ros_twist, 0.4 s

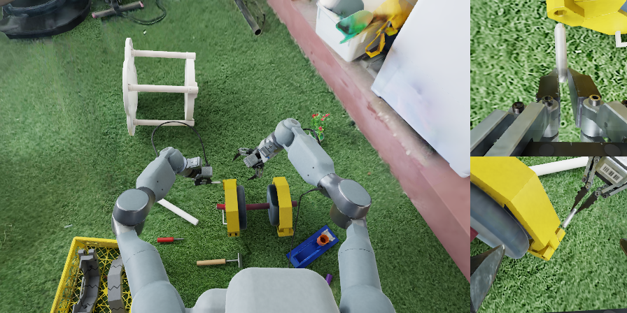R 571 66 262, -19 59 -78, 72 63 30, 100. L 570 202 117, 4 -45 -89, -100 -5 -2, 9. Camera 63 58 1472, 43 2 -90, 3 -100 -1

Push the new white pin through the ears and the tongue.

right_twist: {linear: {x: 0.000, y: 0.000, z: 0.000}, angular: {x: 0.00, y: 0.00, z: 0.00}}
right_gripper: {position: 0.101}
left_twist: {linear: {x: -0.002, y: -0.041, z: 0.001}, angular: {x: -0.03, y: -0.01, z: 0.02}}
left_gripper: {position: 0.000}
